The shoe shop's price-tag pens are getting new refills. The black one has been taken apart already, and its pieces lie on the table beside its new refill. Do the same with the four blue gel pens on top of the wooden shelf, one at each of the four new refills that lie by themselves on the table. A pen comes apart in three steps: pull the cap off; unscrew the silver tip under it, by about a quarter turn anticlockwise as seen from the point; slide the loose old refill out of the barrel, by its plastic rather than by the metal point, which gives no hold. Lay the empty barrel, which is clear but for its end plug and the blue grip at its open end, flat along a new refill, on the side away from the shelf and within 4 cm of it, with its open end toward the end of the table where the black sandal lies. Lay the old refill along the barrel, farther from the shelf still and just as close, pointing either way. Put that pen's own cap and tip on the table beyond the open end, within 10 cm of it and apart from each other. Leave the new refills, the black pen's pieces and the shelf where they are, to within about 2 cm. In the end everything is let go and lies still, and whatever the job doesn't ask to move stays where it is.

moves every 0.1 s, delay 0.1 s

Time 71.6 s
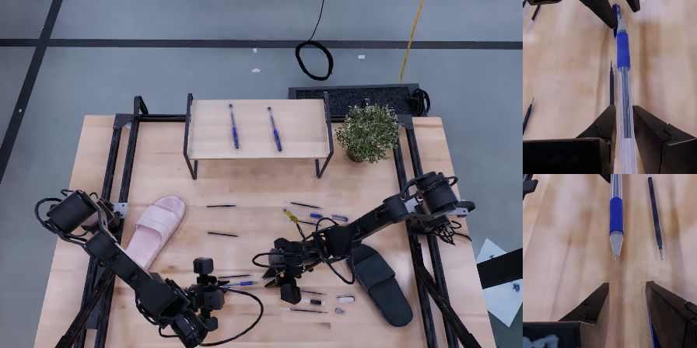C566 R502754283431566469493536593024 L477750282566567534508539408009

R497497498495500500500 L500500500504500501492
R497497498494499499500 L500500500504500501492
R498498498495499499500 L500500500504500500492
R498498499495500499500 L500500500504500500492
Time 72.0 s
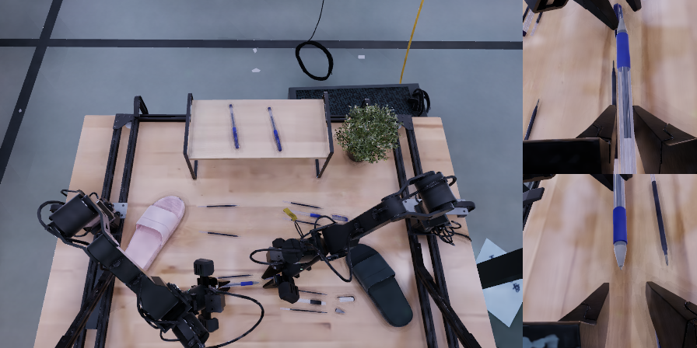C566 R501753282432564465493542590024 L477750282565566538507544410009

R498498498495500499500 L500500499504500500492
R498498498496500500500
hold
hold
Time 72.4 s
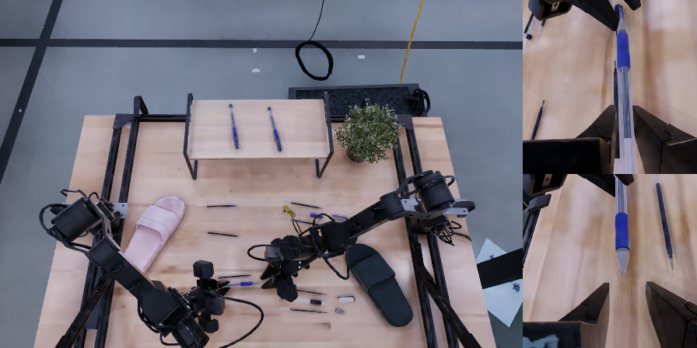C566 R500752282432562461493547588024 L477750281565564540508548412009

hold
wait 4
R497500499
R493499497
R491498497
